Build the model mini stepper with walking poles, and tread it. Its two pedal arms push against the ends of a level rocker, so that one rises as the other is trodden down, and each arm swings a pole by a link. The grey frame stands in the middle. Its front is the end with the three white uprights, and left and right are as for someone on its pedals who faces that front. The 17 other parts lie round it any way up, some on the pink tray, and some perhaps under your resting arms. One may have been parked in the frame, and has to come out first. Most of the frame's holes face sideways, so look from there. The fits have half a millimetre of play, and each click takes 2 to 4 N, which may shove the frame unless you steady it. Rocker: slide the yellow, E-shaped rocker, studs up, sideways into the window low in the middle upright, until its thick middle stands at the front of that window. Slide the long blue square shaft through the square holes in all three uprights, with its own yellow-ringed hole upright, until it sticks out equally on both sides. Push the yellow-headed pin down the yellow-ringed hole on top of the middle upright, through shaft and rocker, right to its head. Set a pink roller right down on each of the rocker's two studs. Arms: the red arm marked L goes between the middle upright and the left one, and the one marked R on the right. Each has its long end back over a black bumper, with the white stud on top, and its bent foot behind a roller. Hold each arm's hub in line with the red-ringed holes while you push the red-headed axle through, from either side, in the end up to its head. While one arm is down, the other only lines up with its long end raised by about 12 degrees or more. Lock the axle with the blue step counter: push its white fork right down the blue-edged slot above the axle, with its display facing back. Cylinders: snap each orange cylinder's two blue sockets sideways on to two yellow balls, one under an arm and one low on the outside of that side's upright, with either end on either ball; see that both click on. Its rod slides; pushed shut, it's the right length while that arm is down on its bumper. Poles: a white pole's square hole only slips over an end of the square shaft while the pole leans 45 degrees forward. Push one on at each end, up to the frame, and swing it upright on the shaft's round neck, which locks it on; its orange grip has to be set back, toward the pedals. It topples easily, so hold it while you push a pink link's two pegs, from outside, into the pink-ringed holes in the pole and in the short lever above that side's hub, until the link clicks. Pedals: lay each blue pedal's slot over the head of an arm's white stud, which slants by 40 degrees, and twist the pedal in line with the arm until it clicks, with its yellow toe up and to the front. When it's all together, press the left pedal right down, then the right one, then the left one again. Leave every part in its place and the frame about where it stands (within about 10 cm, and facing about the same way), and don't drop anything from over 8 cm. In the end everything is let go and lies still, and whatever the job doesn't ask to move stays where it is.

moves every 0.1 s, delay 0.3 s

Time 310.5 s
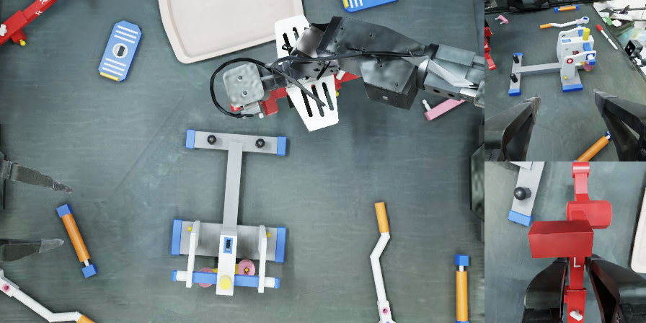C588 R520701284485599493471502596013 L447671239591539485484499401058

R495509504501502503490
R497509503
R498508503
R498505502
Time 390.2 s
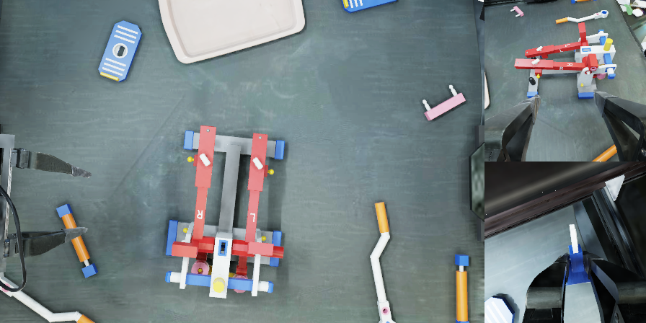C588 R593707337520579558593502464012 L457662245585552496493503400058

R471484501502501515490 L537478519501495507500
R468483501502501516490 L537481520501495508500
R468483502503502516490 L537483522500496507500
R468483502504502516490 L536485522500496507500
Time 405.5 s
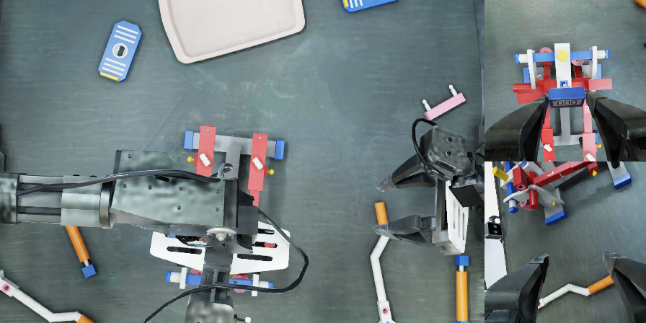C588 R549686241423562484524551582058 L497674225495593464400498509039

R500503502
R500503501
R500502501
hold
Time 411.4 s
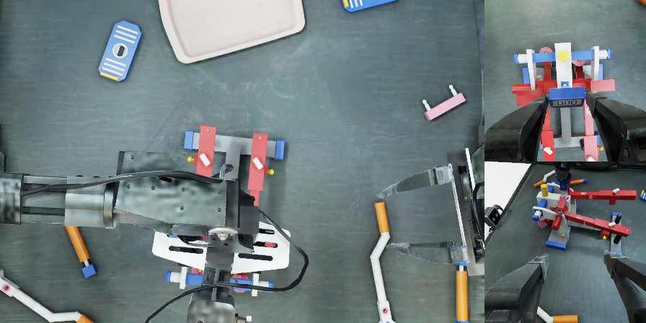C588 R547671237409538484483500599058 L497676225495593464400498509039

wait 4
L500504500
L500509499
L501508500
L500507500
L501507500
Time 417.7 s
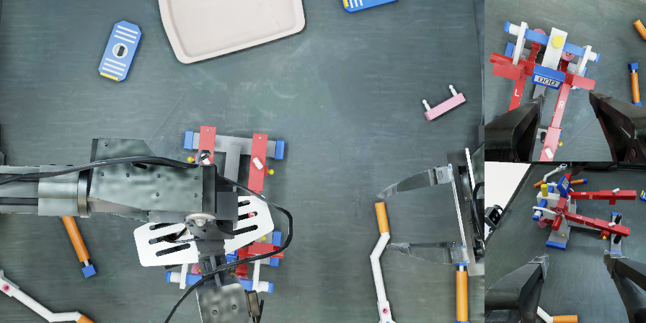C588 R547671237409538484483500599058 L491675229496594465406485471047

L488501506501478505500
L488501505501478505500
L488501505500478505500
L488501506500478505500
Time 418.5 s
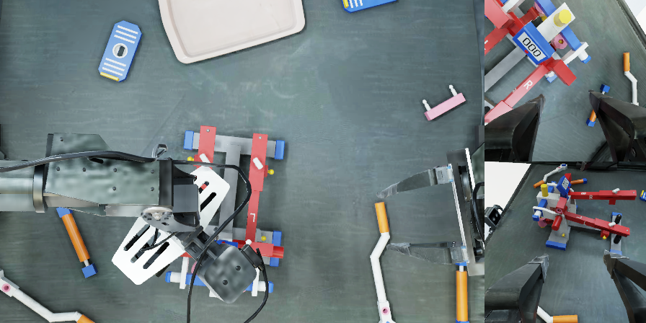C588 R547671237409538484483500599058 L481677231499594466438473427047

L488503504500479505500
L487504505500478505500
L487504505500478505500
L488504505501478505500
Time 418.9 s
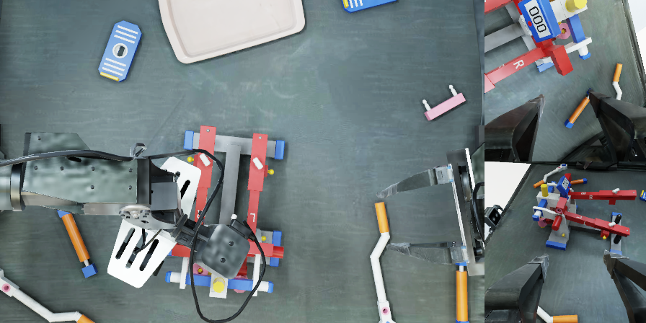C588 R547671237409538484483500599058 L476679232500594467462470413047

L488505505501478505500
L487506504501478505500
L487506504500478505500
L487507505500478506500
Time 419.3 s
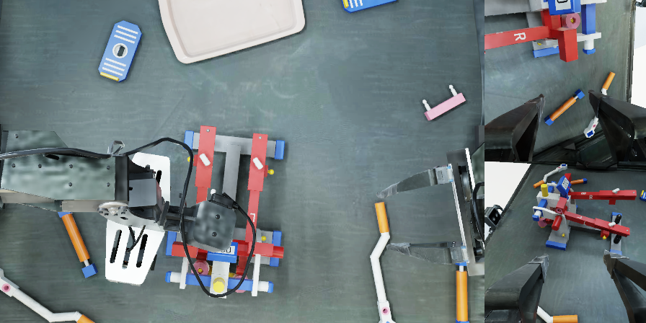C588 R547671237409538484483500599058 L470680233502595468489468406047

L487506505500478505500
L487507505500478505500
L487508505500478505500
L487508505500478506500
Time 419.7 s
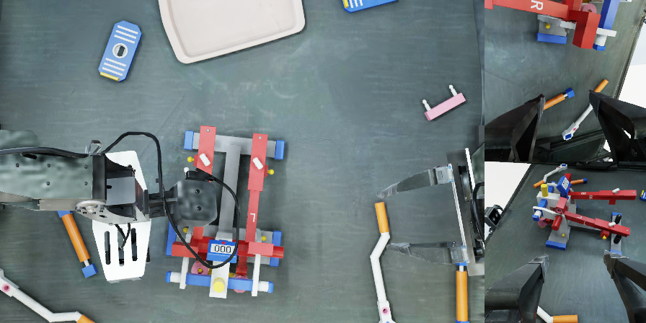C588 R547671237409538484483500599058 L465682233503595469517469407047

L487508504500478506500
L487509504500478506500
L487509505501478505500
L487510505501478505500
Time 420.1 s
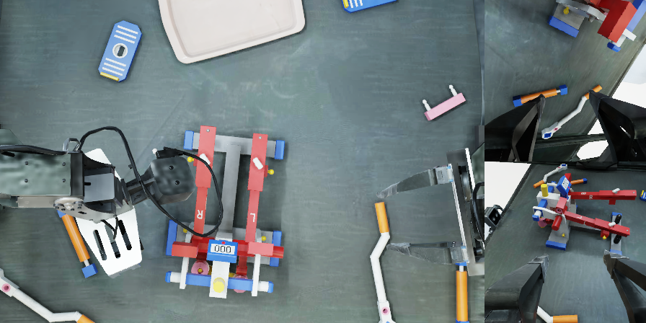C588 R547671237409538484483500599058 L460684233505595469541470414047

L487510505500478505500
L486511504500478506500
L487511505500478506500
L488510505500480505500
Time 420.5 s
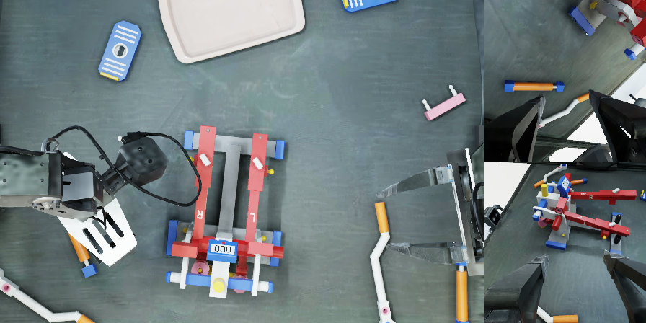C588 R547671237409538484483500599058 L455687233507595471567474431047

L489510505500483505500
L490509505500485504500
L495507504501491503500
L495507504501492503500
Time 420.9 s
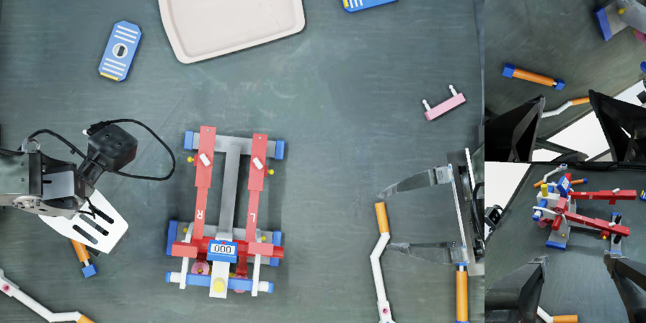C588 R547671237409538484483500599058 L450689233508596472584479450047

L495507505500491503500
L493508504500489503500
L493508504500489503500
L495507504500492503500
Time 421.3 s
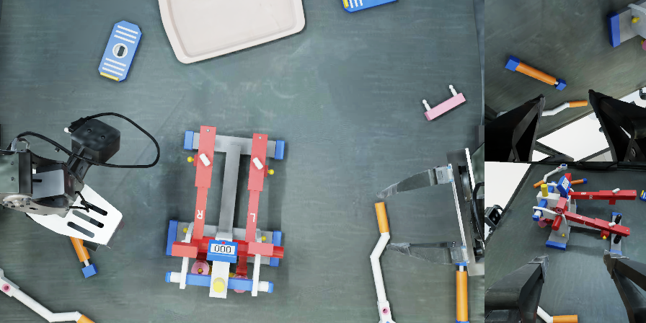C588 R547671237409538484483500599058 L447691234508596473590481461047

L498505503501496502500
L500505503
L500504503
L500504502
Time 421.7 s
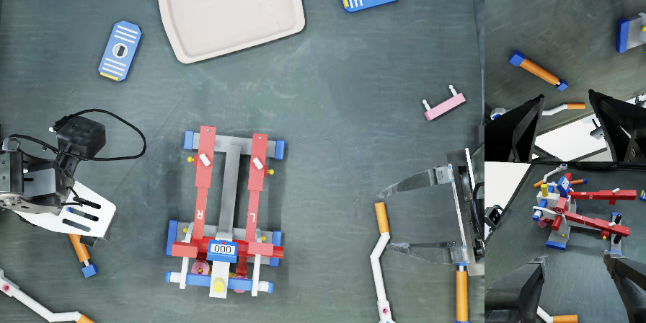C588 R547671237409538484483500599058 L445692234509596473594483471047

L499503502
L499503502
L500503502
L500502501
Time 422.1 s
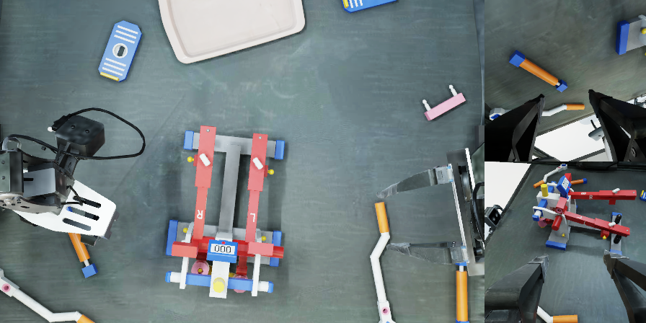C588 R547671237409538484483500599058 L445692234509596473595483472047

hold
hold
hold
L495504501499492502500
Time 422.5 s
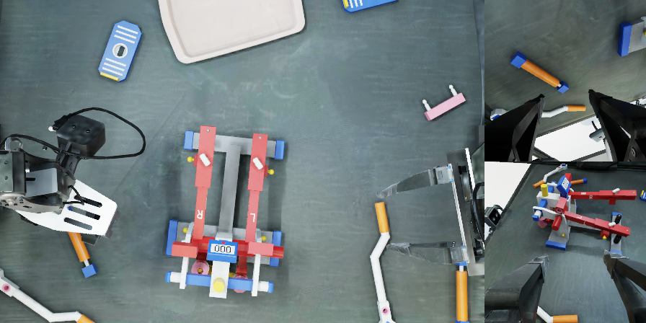C588 R547671237409538484483500599058 L445693234508596474595484472047

L489507501499484504500
L487508502499480504500
L486508501499479504500
L486509501499479504500
L485509502499479504500
L486510502499480504500
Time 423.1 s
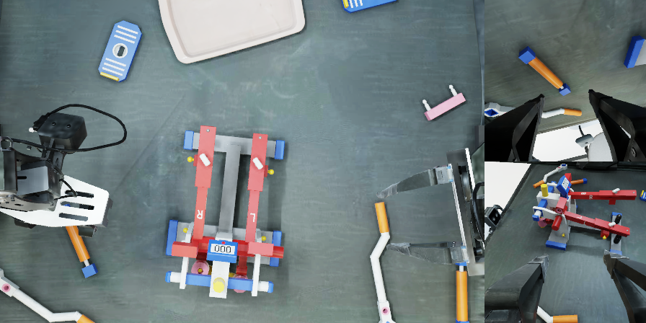C588 R547671237409538484483500599058 L442695235508596474599489491047

L488509502499482504500
L490507501499486503500
L492505501499489502500
L493505501500490502500
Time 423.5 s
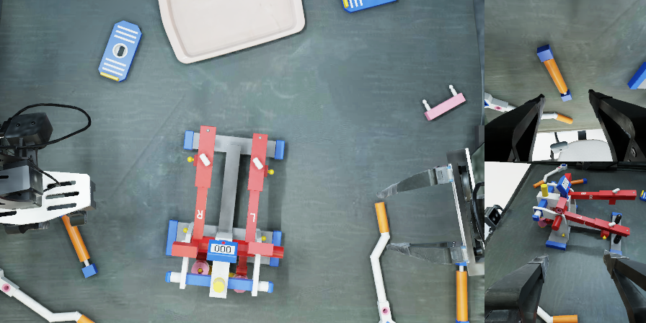C588 R547671237409538484483500599058 L437699235509597476598495518047

L493505501500490502500
L494504500499493502500
L494504500499494502500
L494505500499492502500
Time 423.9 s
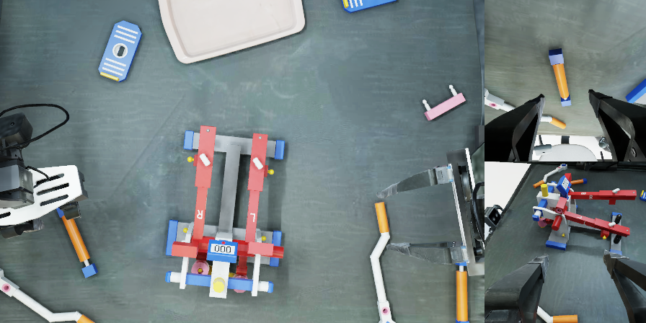C588 R547671237409538484483500599058 L434700236510597477595498533047

L496503500499494501500
L497502500
L498501500
hold
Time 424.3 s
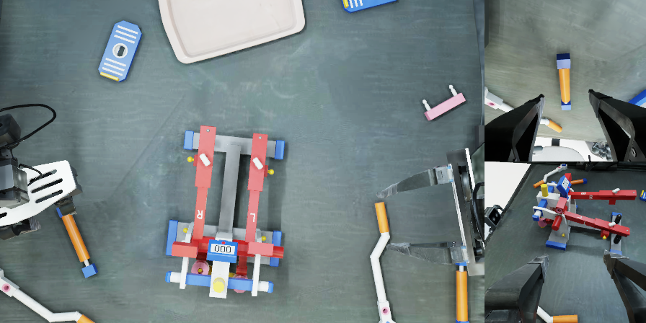C588 R547671237409538484483500599058 L432702236510597477591500540047

hold
L501512497500500501484
L502520495500500501484
L501519495500500501491
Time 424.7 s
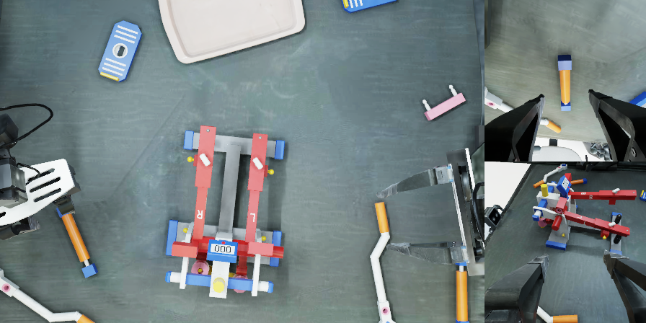C588 R547671237409538484483500599058 L432702236511597477591500542047

L501517494
L500516494
L500515494
L500512495
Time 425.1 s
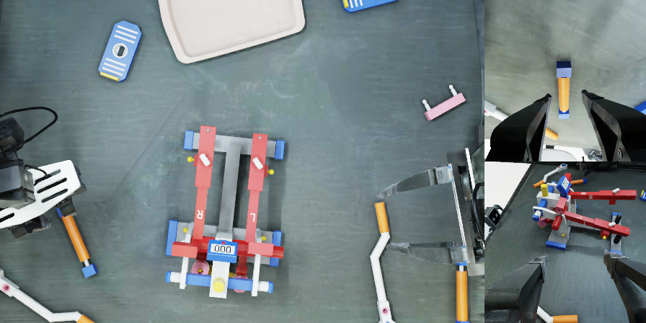C588 R547671237409538484483500599058 L433707235511597477590500544032

L499511496
L499509496
L499509495
L499509495
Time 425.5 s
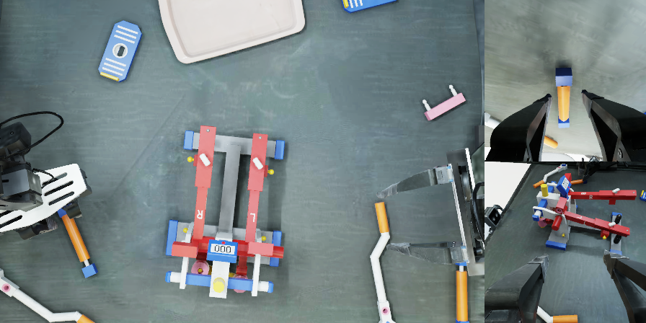C588 R547671237409538484483500599058 L434712234511597477590500544032

L499509495
L498506496
L498503497
L498501498
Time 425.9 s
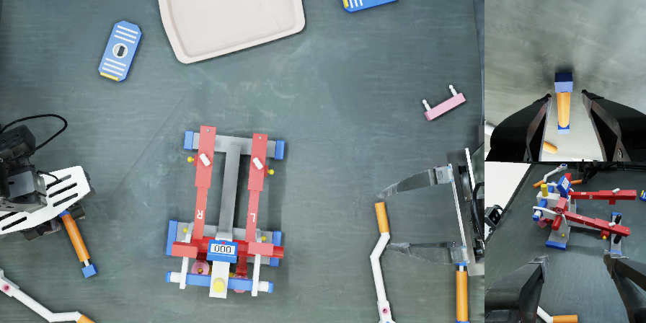C588 R547671237409538484483500599058 L434715234511597477590500544032

L498501498
L498501498
L498501498
L499500498500502500474
L499500499500502500474
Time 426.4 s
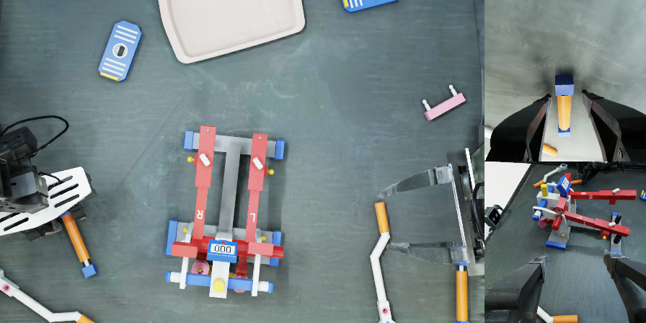C588 R547671237409538484483500599058 L434716233511597477590500544032

L499500499500501500486
L499500499500500500493
L499500499500500500493
L499501500500500500493
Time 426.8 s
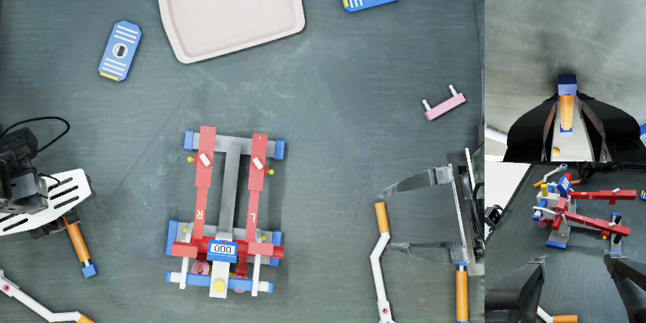C588 R547671237409538484483500599058 L434716233510597477591500542014

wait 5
R487488496504497498500 L500489500
R474476493508494497500 L500478500
R466471491510493496500 L502477498499500501490
R466472491510493496500 L508479496498500501490
R466472490510492497500 L510483495497500501490
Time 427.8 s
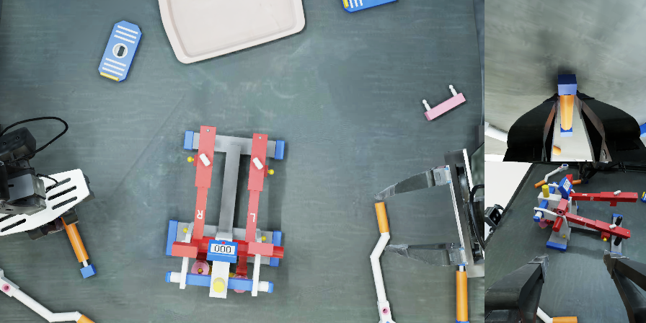C588 R545669236410540483481498598058 L433714233510597477591501542014

R477480492507494498500 L510487496
R476480492506493499473 L512487494495499500490
R471478490507492498473 L515486491493498501490
R466475488508491498484 L517485490492498502490
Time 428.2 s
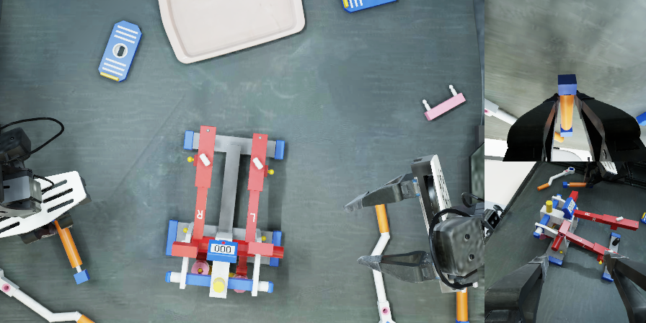C588 R534661233413546481473488595058 L433709232507597475591504541014

R475480491505493499500 L514488494494498501490
R474480491506492500500 L518485492492498501490
R470479490506491499500 L521481488489499502490
R465477488507490499500 L525478485487499503490
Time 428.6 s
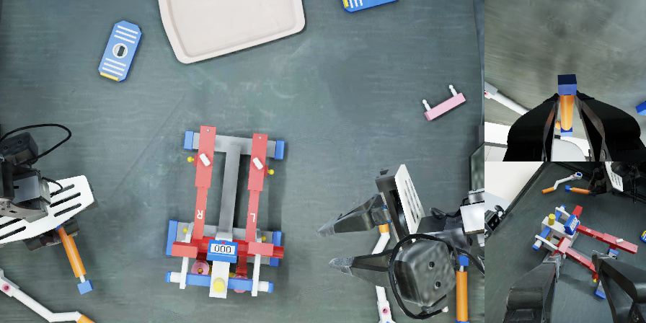C588 R525655230417551477463480591032 L435706228504595468591510541014

R475481491504493500500 L520482489491498502490
R474483491505492500500 L521481489490499501490
R470481489506490501500 L525477487487499501490
R467480487506488500500 L527475487485499501490
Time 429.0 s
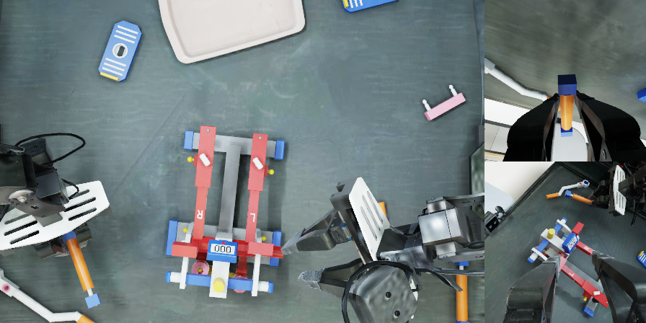C588 R514651226421555473453473584032 L440702224500590457590519539014

R467480487506488501500 L531472486484499500490
R468480488506488501500 L534468486482500499490
R476483490504491502500 L529472489485499499490
R481484491503492502500 L530470491485499498490
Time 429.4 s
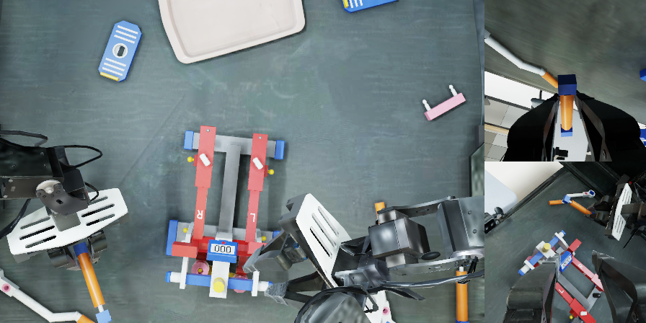C588 R504647222426559468442467574032 L446696219497583444590527535014

R483485492502492502500 L532468491483500496490
R488486494501494502500 L528471493485500496490
R495486497500497502500 L529469496485500495490
R499486499 L531465496483500495490
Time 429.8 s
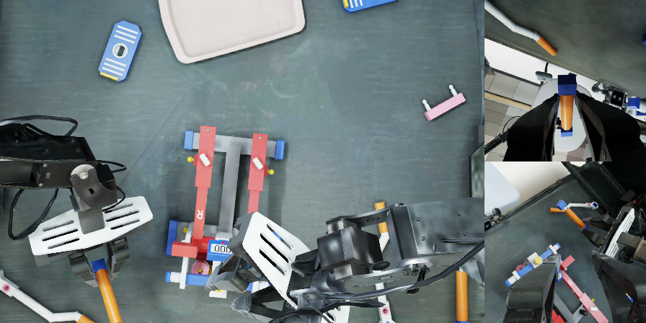C588 R495645218430561463433462564032 L455688214495571430590533528014

R501487500 L527470498486500495490
R501487500 L528468500485500494490
R501488500 L530464501483501492490
R502489500 L525469502486500493490
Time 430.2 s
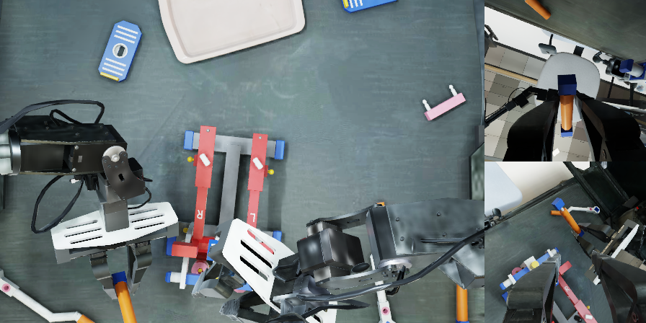C588 R492645217432562461430461561032 L463680212496558418591535520014

R502489500 L524468504486500493490
R501490500 L524468505486500492490
R501493501 L523469507487500492490
R501497500 L520471508488499492490
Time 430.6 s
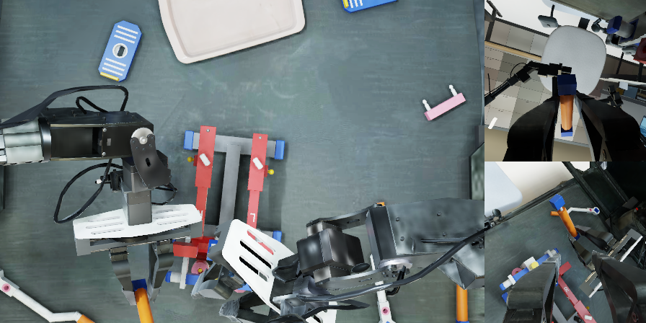C588 R492644217432562461431461561032 L470672211497543410594533513014

L517473507490500492490
L515476507492499493490
L512479507493499494490
L510482506495499494490
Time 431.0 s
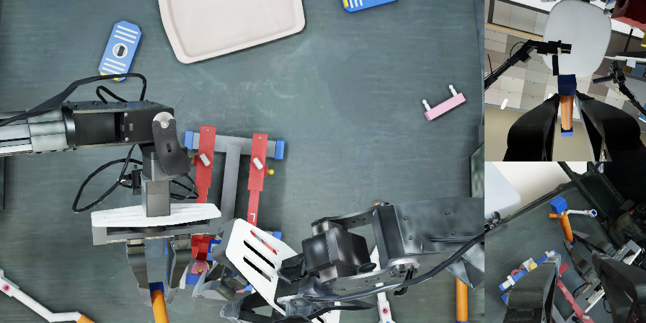C588 R493642217431561461431461561032 L476666213498530405596528507014

L509483507495499495490
L509482507495499495490
L509482507495499494490
L509482507495499494490
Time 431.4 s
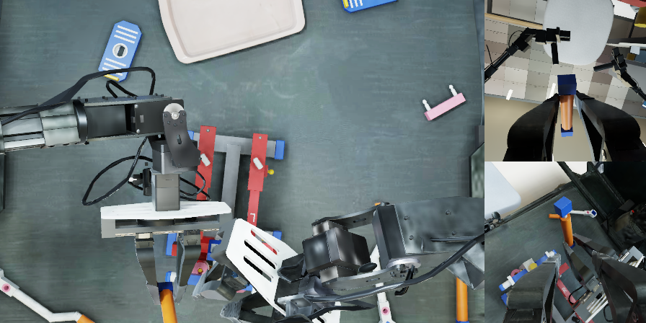C588 R493642217431561461431460561032 L479663213499523403597525505014

L507483506496499495490
L505486505498499496490
L505487505499499496490
L504488505499499496490
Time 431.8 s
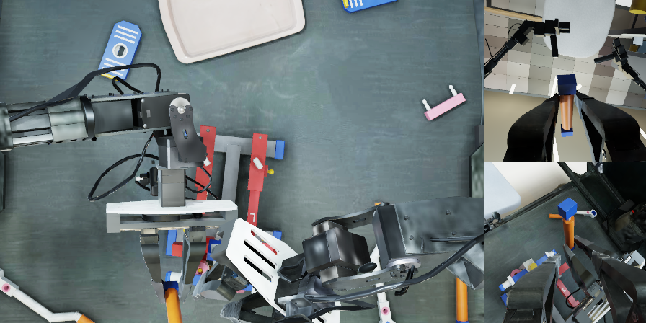C588 R493642217431561461431460561032 L481660214499519402597523504014

L504488505499499497490
L503488504499499497490
L502490503499499497490
L502493502
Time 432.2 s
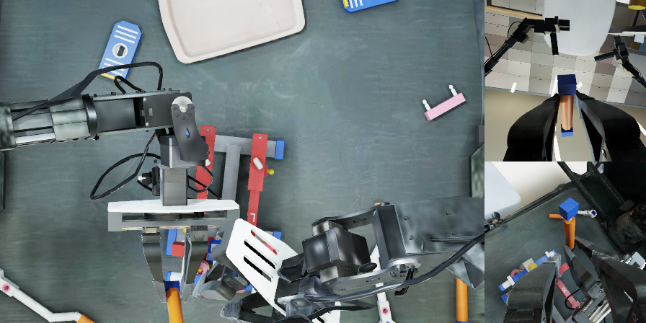C588 R493642217431561461431460561032 L481660215499518402597522503014

L500495501
L500496500
L499498500
hold
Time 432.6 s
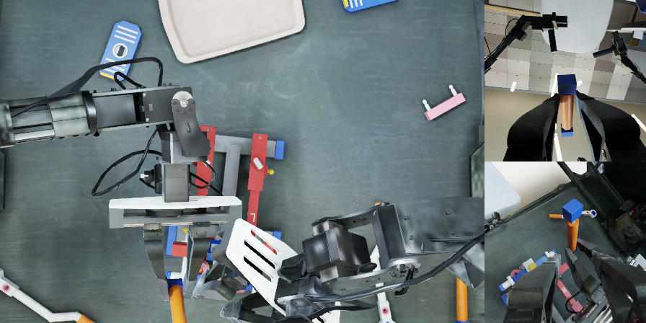C588 R492642217431560461431460561032 L482658216500517401598520504014

hold
hold
hold
R492506497500501501500
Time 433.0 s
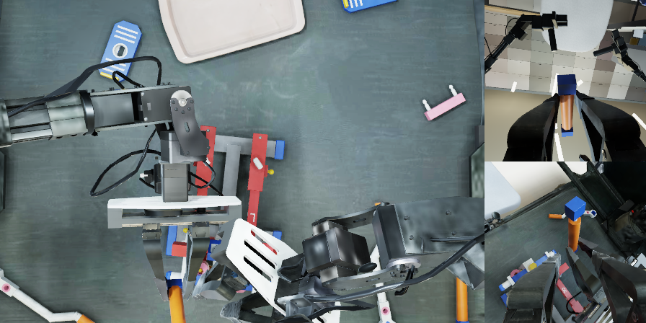C588 R492642217431560461431460561032 L482657216501517401598519504014

R487511493
R484514493
R489512492
R490507493499501501500
R491506493
R491506493
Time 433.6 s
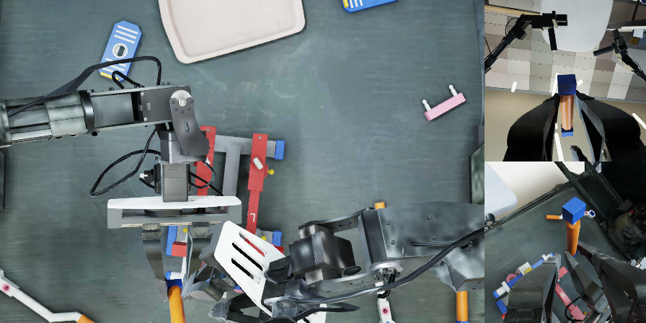C588 R489645216430560462432460562032 L482657216501517401598519504014

R493506494
R493505494
R493503494
R492504494
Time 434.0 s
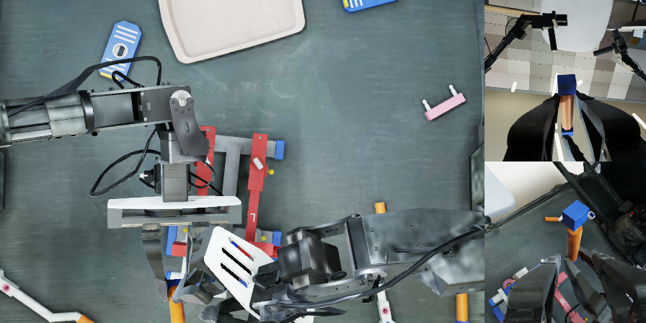C588 R486648215429559462433459562032 L482657216501517401598519504014

R493504494
R495503495
R497500495
R498499497
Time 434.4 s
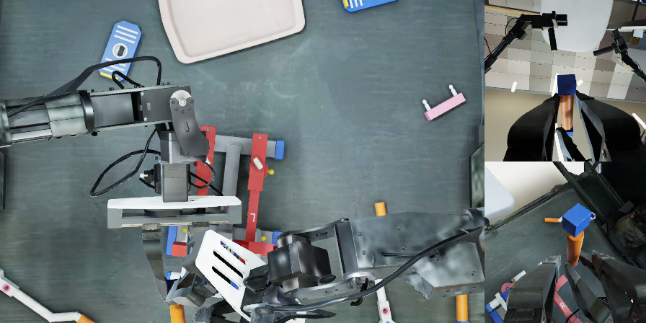C588 R484649214429559462433459562032 L482657216501517401598519504014

R498500498
R499500497
R499500497
R499499497500500500474
R499499498500500500474
R500500499500500500486
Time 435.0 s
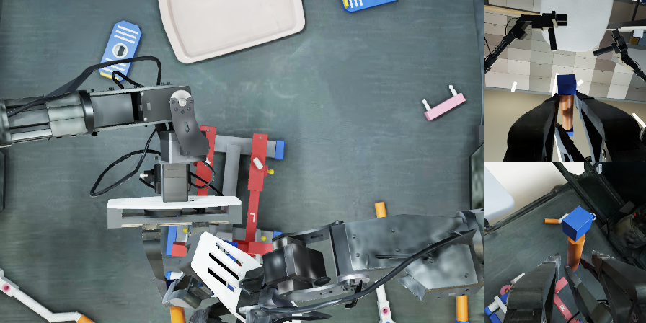C588 R484650213429559462433459562032 L482657216501517401598519504014

R500500500500500500494
R500500501500500500494
R500499501500500500494
hold
